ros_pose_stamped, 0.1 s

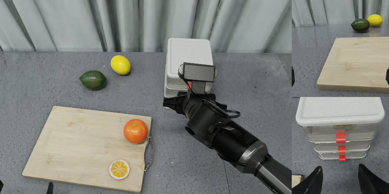R 396 -103 152, 75 -4 -66, -6 -100 -2, 39. L 181 289 77, 99 5 -13, 4 -100 -8, 106. Camera 2 4 653, 62 2 -78, 3 -100 0
right_pose: {position: {x: 0.3962, y: -0.1030, z: 0.1516}, orientation: {x: 0.911, y: -0.031, z: 0.412, w: 0.006}}
right_gripper: {position: 0.0385}
left_pose: {position: {x: 0.1814, y: 0.2895, z: 0.0773}, orientation: {x: -0.752, y: 0.012, z: -0.658, w: 0.041}}
left_gripper: {position: 0.1064}

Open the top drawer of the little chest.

right_pose: {position: {x: 0.4295, y: -0.1065, z: 0.1323}, orientation: {x: 0.933, y: -0.028, z: 0.359, w: 0.006}}
right_gripper: {position: 0.0380}
